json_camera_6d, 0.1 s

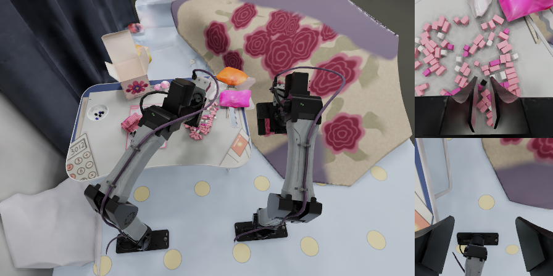R 226 -24 786, -3 5 100, 100 -5 4, 87. L -35 -81 815, 38 -28 88, 87 43 -24, 17. Camera 702, -2 -49 -87
{"right": {"position": [0.226, -0.024, 0.786], "rotation": [-0.053, -0.997, 0.051, 0.998, -0.052, 0.037], "gripper": 0.087}, "left": {"position": [-0.035, -0.081, 0.815], "rotation": [0.311, -0.861, -0.403, 0.872, 0.427, -0.240], "gripper": 0.017}}

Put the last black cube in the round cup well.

{"right": {"position": [0.226, -0.024, 0.786], "rotation": [-0.055, -0.997, 0.050, 0.998, -0.054, 0.037], "gripper": 0.087}, "left": {"position": [-0.035, -0.075, 0.821], "rotation": [0.316, -0.869, -0.380, 0.870, 0.425, -0.248], "gripper": 0.017}}
